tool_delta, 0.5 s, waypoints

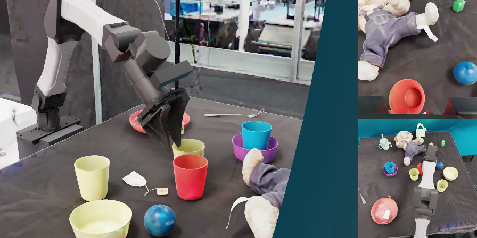R -16 444 974, 53 73 -43, -71 11 -69, 28. Camera 568, 0 37 93, 100 0 0

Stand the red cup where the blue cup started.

R501509538500500504499
